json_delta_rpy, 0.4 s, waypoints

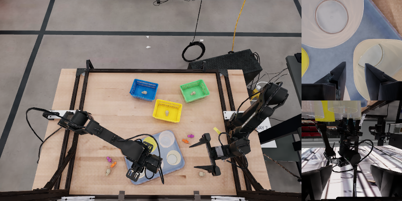R -198 -180 201, -16 99 2, -99 -16 -1, 79. L -218 54 70, -12 -8 -99, -89 44 8, 17. Camera -302 16 1030, 41 0 -91, 0 -100 1

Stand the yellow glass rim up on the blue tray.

{"right": {"grip": 1.00}, "left": {"position": {"x": 1.7, "y": 1.9, "z": 32.4}, "rotation": {"roll": -0.8, "pitch": 0.6, "yaw": 0.0}}}
